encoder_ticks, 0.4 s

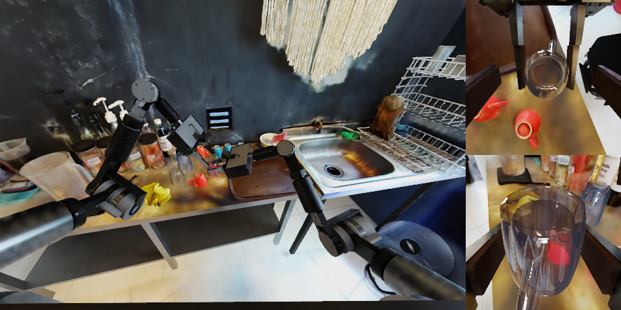R joints 148 -101 -108 -69 60 80 -41, 610 80 163, 16 89 -42, 98 -18 0, 47. L joints -150 -100 121 -85 -61 111 33, 613 92 208, -10 -56 -82, -98 18 0, 74. Torso joints 489. Base. Head 0 38. Camera 129 0 595, 79 0 -61, -1 -100 0
3732,901,818,1263,2733,2956,1577,47,345,910,3423,1077,1352,3314,2424,74,489,0,0,2048,2048,2479

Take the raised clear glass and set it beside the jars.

3732,901,818,1263,2733,2956,1577,4,361,919,3458,1069,1349,3278,2417,34,489,0,0,2048,2048,2478
